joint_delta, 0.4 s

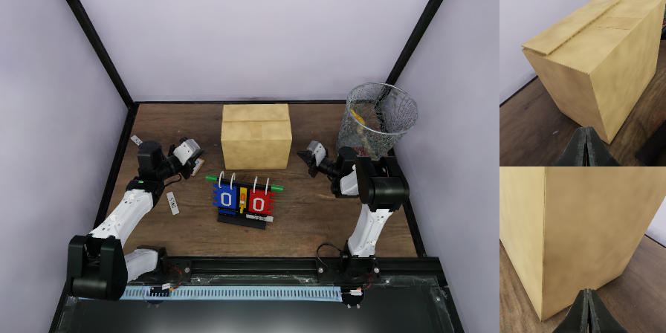R joints 0 111 34 60 -49 -25, 407 -177 94, 63 75 -20, 78 -60 20, 0. L joints -7 68 36 9 37 28, 339 175 210, 67 -67 -32, -74 -64 -22, 0. Camera -172 3 959, 52 1 -86, 0 -100 -1

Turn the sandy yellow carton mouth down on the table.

R504600605510422451500 L553760506781715603500
